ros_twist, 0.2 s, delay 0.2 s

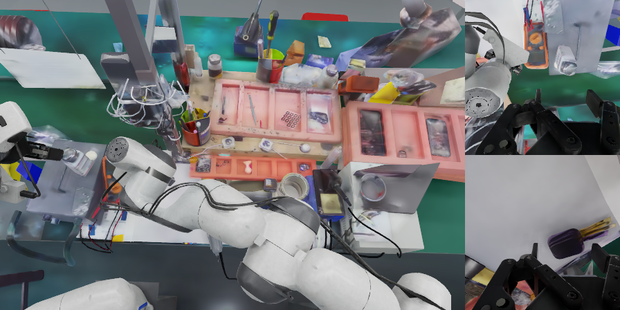R 447 281 21, 18 -15 -97, 69 73 2, 76. L 356 487 384, 31 -5 -95, 16 99 1, 67. Camera 74 35 1075, 39 0 -92, 4 -100 2

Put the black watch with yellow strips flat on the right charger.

right_twist: {linear: {x: 0.002, y: 0.011, z: -0.031}, angular: {x: 0.00, y: 0.00, z: 0.00}}
right_gripper: {position: 0.076}
left_twist: {linear: {x: 0.000, y: 0.000, z: 0.000}, angular: {x: 0.00, y: 0.00, z: 0.00}}
left_gripper: {position: 0.068}
